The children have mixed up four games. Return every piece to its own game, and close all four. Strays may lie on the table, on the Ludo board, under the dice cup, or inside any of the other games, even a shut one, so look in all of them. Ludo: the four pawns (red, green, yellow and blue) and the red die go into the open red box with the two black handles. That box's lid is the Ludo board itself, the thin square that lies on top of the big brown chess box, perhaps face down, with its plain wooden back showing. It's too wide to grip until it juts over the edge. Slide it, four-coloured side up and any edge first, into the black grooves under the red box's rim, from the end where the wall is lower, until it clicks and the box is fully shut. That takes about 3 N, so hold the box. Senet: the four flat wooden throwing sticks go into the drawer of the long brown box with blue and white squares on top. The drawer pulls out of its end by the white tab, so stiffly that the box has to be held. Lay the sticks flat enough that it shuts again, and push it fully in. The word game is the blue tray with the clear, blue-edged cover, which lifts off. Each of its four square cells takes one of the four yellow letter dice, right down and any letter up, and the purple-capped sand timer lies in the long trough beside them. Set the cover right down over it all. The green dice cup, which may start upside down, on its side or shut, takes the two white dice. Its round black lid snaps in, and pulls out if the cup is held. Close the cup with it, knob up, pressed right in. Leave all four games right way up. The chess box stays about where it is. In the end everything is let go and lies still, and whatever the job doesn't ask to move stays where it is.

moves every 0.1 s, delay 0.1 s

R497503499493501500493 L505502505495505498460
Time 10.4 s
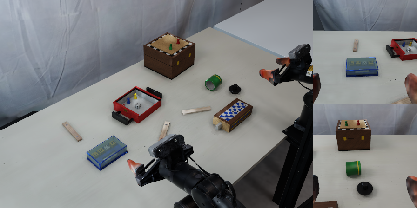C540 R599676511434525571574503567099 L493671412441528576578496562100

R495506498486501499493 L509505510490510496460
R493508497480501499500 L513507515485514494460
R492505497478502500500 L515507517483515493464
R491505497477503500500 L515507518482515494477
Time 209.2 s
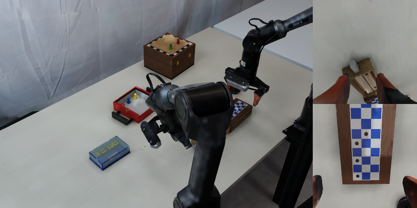C540 R578701504501600499430501572091 L518697450530588537455479587029

L513512502494488491500
L512512501494489491500
L512512501493489491500
L510511499494491493500
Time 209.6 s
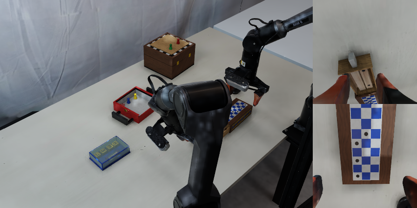C540 R578701504501600499430501572091 L521698452533586538442487580029

L510510499494492494500
L510510500495492494500
L511511500494491493500
L510510500494491493500
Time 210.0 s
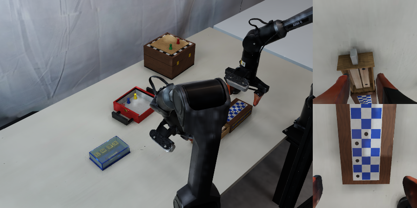C540 R578701504501600499430501572091 L523699453535586538434494575029

L508509498495494495500
L505508497496497497500
L504508497497499498500
L503508496497499499500
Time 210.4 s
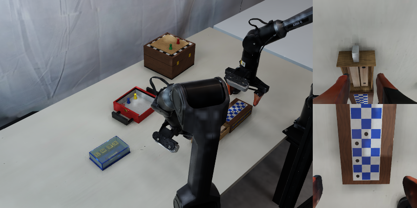C540 R578701504501600499430501572091 L525700454536585538430498571029

L503508496497499499500
L503506497
L502504498
L501502499
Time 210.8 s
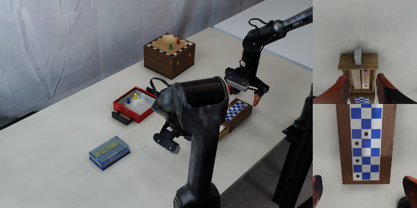C540 R578701504501600499430501572091 L526702453537585537429500570029

hold
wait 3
R499509499500498500500 L505509502
R498518499500497500500 L510517504500498500500
R498517499 L508514504
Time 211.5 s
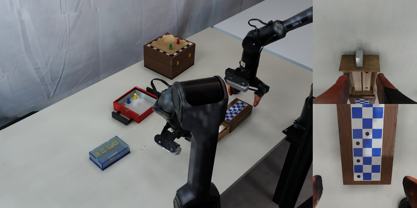C540 R578702503502600499430502572091 L527703453537586536428502570029

R496516500501497502500 L507514505
R495515499501497502500 L505513505502499501500
R496515499501498502500 L506514504
R496513500 L505512504
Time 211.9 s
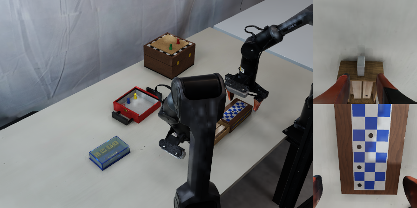C540 R579708503503600499430503571091 L529709454535586537426501568029

R496511499 L504509504
R496510499 L503508504
R497509499 L503508503
R497509499 L502508503
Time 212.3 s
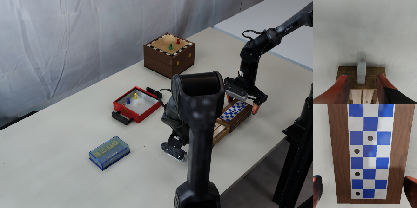C540 R579711504502600499430502571091 L530712455535586538426500567029

R497509498 L502508503
R496507498 L502505502
R496504498 L501503501
R497502498
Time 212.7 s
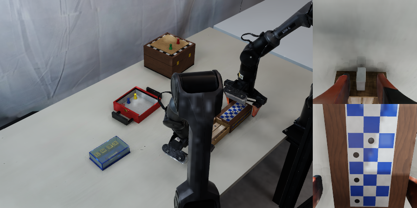C540 R579714504502600499429502571091 L531715456535586538426500567029

R497501498
R497501498
R497500499
hold
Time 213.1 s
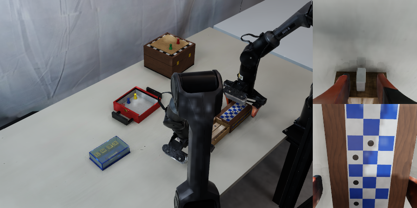C540 R578714504502600500429501570091 L531715456535586538426500567029

hold
hold
hold
hold
R500500500500500500467 L500499500500500499471
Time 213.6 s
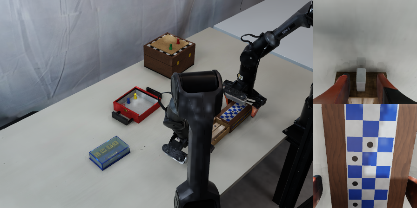C540 R578714504501600500428501570091 L531715456535586538426500568029

R500500500500500500467 L500499500500500499471
R500500500500500500480 L500499500500500500485
R501500500500500500489 L500500500500500500491
R501500500500500500489 L500500500500499499491
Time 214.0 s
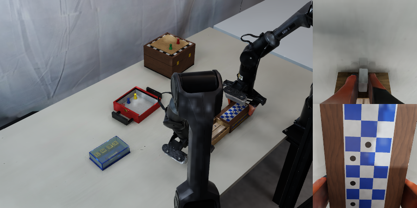C540 R578714504501600500428501570070 L531715456535586538427499568010

R501500499500500499489 L500500500500499500491
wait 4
L507499508
L515499516
L522499524
L524499528
L525499530
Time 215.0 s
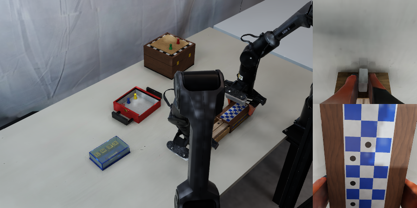C540 R578714504501600500428501569070 L536715460535586538427499568010

L525499530
L525499530
L523499528
L516499521
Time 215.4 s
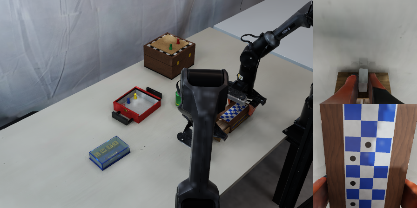C540 R578714504501600500428501570070 L544715469535586538427500569010

L514499518
L513499517
L511499515
L510499513
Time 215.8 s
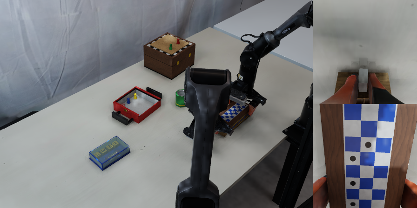C540 R578714503501600500428501570070 L549715474535586538427500569010

L508500512
L507499512
L505500509
L504500509
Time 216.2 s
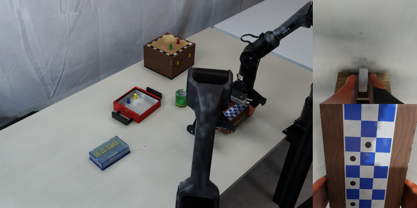C540 R578714503501600500428501570070 L551715476535586537427500569010

L505500509
L506499510
L506500510
L504500508
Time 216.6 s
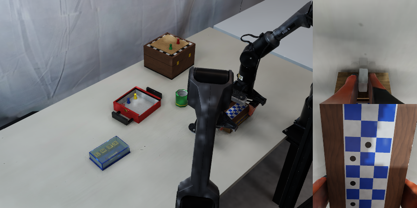C540 R578714503501600500428501570070 L553715478535586537427500569010

L503500507
L503500507
L503500507
L502500507
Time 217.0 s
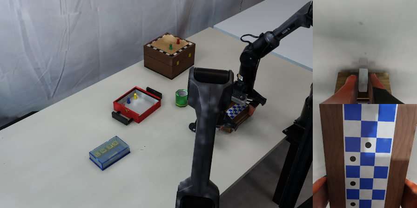C540 R578714504501600500428501570070 L553714478535586537427500569010

L502500507
L503500507
L503500507
L500500505
L498500502
L497500501
R500500500500500501521 L498500501501499499517
R500500500500500501521 L498500501500499499517
R500500501500500500514 L499500501500500500513
L498500502
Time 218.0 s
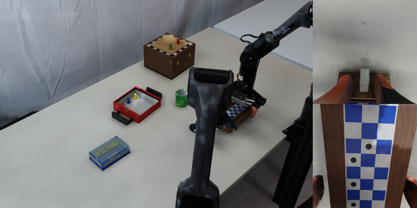C540 R578714503501600500428501570089 L553715478536586537426501568025

L498500502
L498500502
L498499502
L499499502
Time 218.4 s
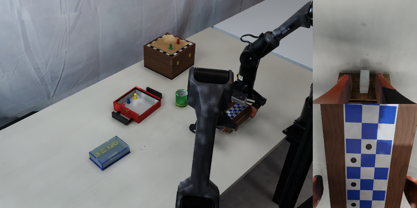C540 R578714503501600500428501570090 L553715478536586537426501568026

L499499502
L500499502
hold
hold
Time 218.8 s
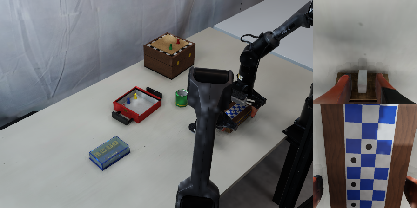C540 R578714503501600500428501569090 L553715478535586537427501568026

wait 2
R500486500 L499488498
R500473501 L497476497
R500459501 L492466491501501502500
R501453502500501501500 L489460486502503503500
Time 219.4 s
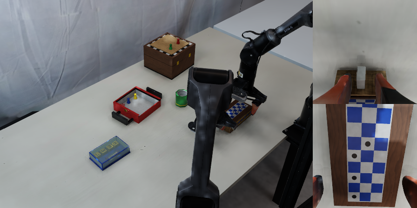C540 R577709503501600500428501569090 L552712478534586537427500568026

R503461515499507503460 L484468476503508506500
R505471528498513505460 L480480465503512509500
R504482526498512505460 L484491469501510508500
R503489529498513505478 L485493470502511509500
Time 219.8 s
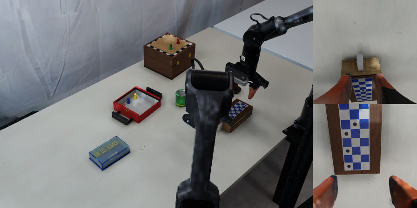C540 R578698509498600499434499575050 L546702472531587538433492574026

R503494534497514506490 L484491470503511509500
R502496535497515506500 L484491470503511509500
R502501537496514505500 L484491471503511509500
R502504539496513505500 L484492471503511510500
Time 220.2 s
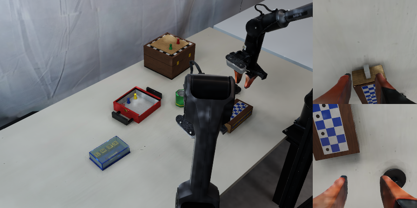C540 R580696519492600497446498584034 L541699464527588538443483580026

R502505541496513505500 L483492470503511510500
R501503529498509504500 L488495478502508507500
R499504523498507503500 L488495477503508507500
R499505519498506503500 L488494477503508507500
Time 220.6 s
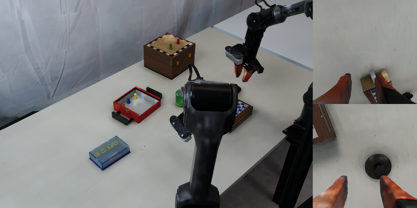C540 R582698530488599495457500590034 L536697457522589539453475585026

R499506519498505503500 L488494476503508507500
R499505516499505503500 L489495479503507506500
R499503512499503502500 L493496484502505504500
R498501507 L494497486501504504500
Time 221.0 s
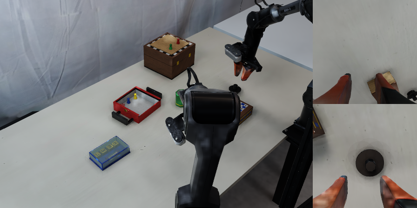C540 R582700535486599492462502592034 L532695451519589540461469587026

R498499505 L495497488501504504500
R498499503 L495498488501504504500
R498499503 L495498488501504503500
R498499503 L495498488501503503500
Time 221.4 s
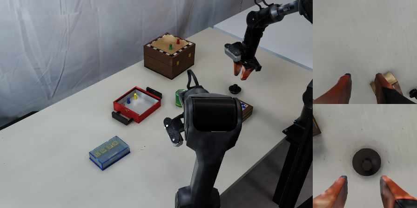C540 R582701536486599492462502593034 L530694448517589542466466588026

R498499503 L495498488501503503500
R499499502 L496499489501503502500
L498499492
L500500494
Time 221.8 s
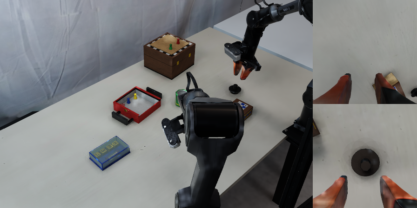C540 R582700536485599492463502593034 L528693446516589543469463588026

L501500495
L501500495
L501500496
L501500497
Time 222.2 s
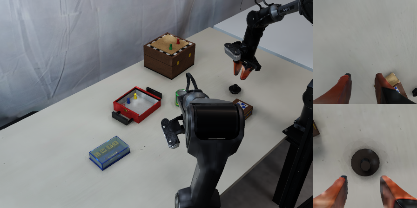C540 R582700536485599492463502593034 L528693445516589543471463588026

L501500498
hold
hold
hold
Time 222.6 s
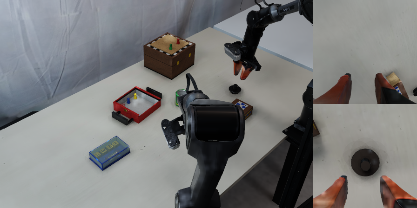C540 R582700536485599492463502593034 L528693445516589542471463588026

hold
R498510499
R497519499
R498518498
R498520496
R498519495
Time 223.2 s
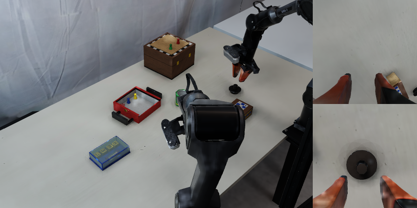C540 R581704538484599494464500593034 L528693445516589542471463588026

R498520495
R499517495
R499515494
R499513494
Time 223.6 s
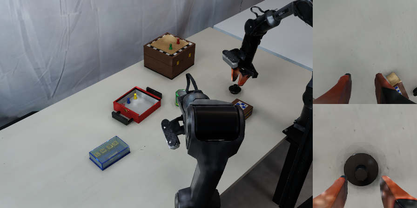C540 R581709537484599493464500593034 L528693445516589542471463588026

R499513494
R499513494
R499513494
R500510494
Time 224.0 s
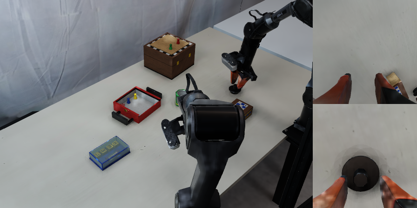C540 R580712537484599494464500593034 L528693445516589542471463588026

R500507494
R500505493
R501504493
R501504493
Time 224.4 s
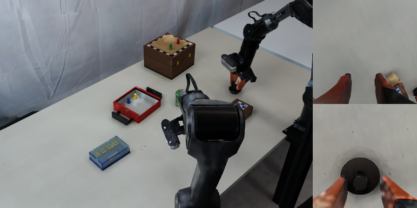C540 R580713537484599494464500593034 L528693445516589542471463588026

R501504494
R500503495
R500502497
R500501499
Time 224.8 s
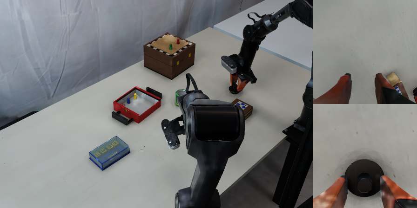C540 R580714536485599493463501593034 L528693445516589542471463588026

hold
hold
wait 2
R500500500501500500475
R500500500501500500475
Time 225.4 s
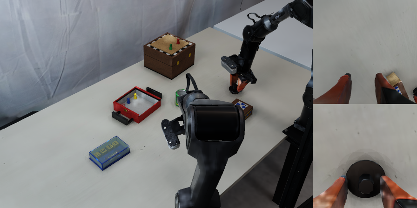C540 R580714536485599492463502593028 L528693445516589542471463588026

R500500500500500500487
R500500500500500500494
R500500500500500500494
R500500500500500500494
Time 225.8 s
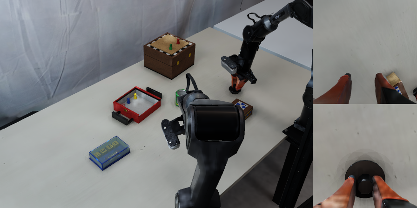C540 R580714536485599493463501593015 L528693445516589542471463588026

R500488500
R500477500
R486468496501497501490
R473464492501494501490
R464470489501492501490
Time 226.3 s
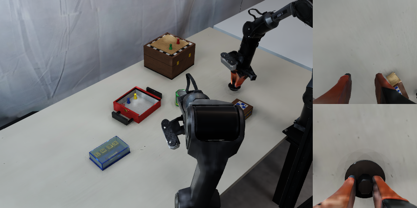C540 R577708535484598493462501593015 L528693445516589542471463588026

R462475487501492500490
R461479488501492500490
R461483488500493499490
R462486488499494499490
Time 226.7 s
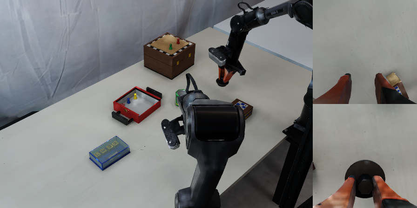C540 R564701531483598492454499589015 L528693445516589542471463588026

R462487487499494498490
R462488487500494499490
R461489487500495499490
R461489487500495499490
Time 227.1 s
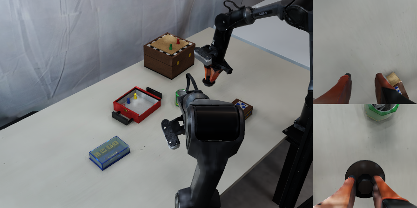C540 R550698527484598490448500585015 L528693445516589542471463588026

R463491488500496498490
R469494490500497498490
R475496492
R480497494501498499490
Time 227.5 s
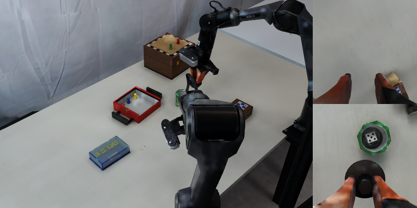C540 R537696523485598489444501583015 L528693445516589542471463588026

R484496497
R490496499
R493499500
R495501500
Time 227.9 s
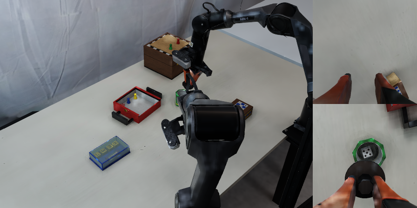C540 R532696521485598489443501582015 L528693445516589542471463588026

R494502500
R493502500
R493502501
R493502501501499500490
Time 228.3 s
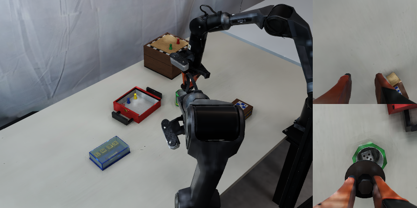C540 R531698520487598488443502582015 L528693445516589542471463588026

R494500502
R496498503
R497496503
R498496503
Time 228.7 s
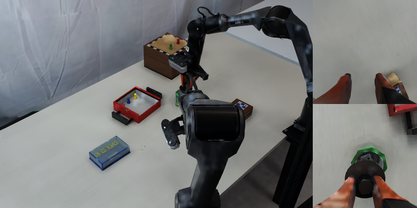C540 R530700520487598488442502582015 L528693445516589542471463588026

R498496503
R498496503
R499497503
R500498502
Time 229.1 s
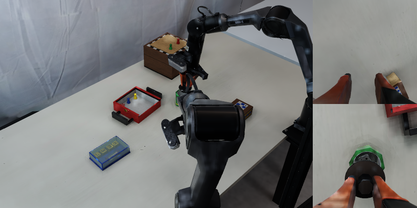C540 R529699520487598489442501581015 L528693445516589542471463588026

hold
hold
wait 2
R496502496
R491505492
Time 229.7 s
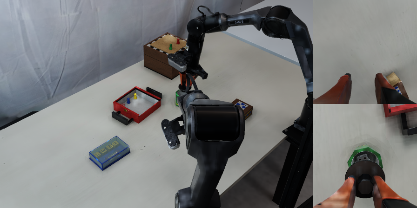C540 R529699520486598489442501581015 L528693445516589542471463588026

R492505493
R495504495
R498505499
R499507500
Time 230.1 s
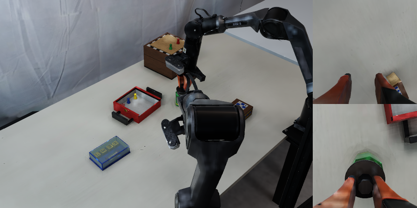C540 R527700518487599489441501581015 L528693445516589542471463588026

R500509500
R501511500
R503513500
R505515499
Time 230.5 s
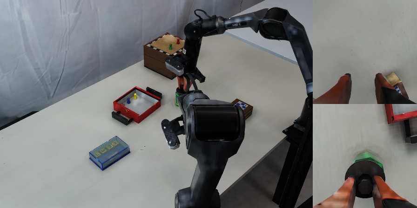C540 R527701518487599489441501581015 L528693445516589542471463588026

R506515499
R509517499
R511521498
R512524498
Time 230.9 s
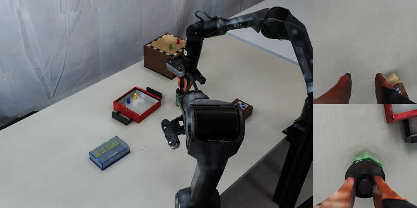C540 R527702518485598491442498581015 L528693445516589542471463588026

R512522498498500497490
R510519498498500497490
R512522497498501497490
R513523497498501496490
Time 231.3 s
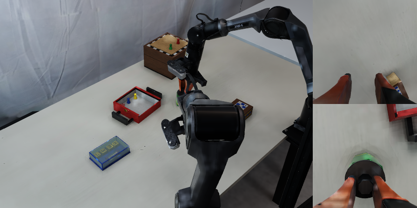C540 R528704518484598491441497581015 L528693445516589542471463588026

R514525497498501496490
R515528497497500495490
R516530496497500495490
R515529496497500495490
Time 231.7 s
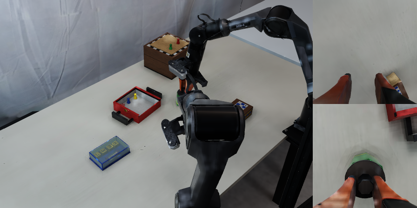C540 R528704518482598492441496581015 L528693445516589542471463588026

R514528497497501495490
R514528497497501494490
R513528497497501494490
R513528497497500494490
